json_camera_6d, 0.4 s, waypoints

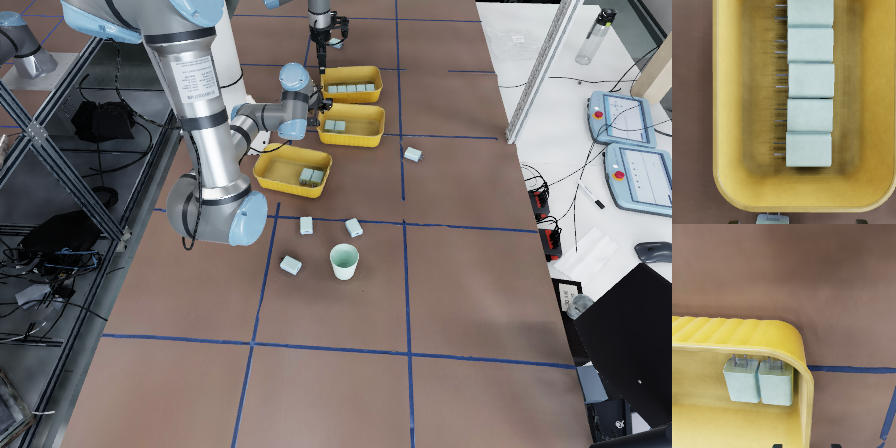R -65 -389 1378, 15 2 99, -99 -4 15, 36. L -53 -594 1517, 1 57 82, 6 82 -57, 78. Camera 1017, -1 -57 -82
{"right": {"position": [-0.065, -0.389, 1.378], "rotation": [-0.041, 0.999, -0.018, -0.988, -0.038, 0.152], "gripper": 0.036}, "left": {"position": [-0.053, -0.594, 1.517], "rotation": [0.998, -0.057, 0.028, 0.063, 0.821, -0.568], "gripper": 0.078}}

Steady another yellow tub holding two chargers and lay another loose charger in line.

{"right": {"position": [-0.065, -0.390, 1.378], "rotation": [-0.027, 0.999, -0.017, -0.988, -0.024, 0.152], "gripper": 0.036}, "left": {"position": [-0.150, -0.583, 1.564], "rotation": [1.000, 0.001, -0.011, -0.007, 0.819, -0.574], "gripper": 0.078}}
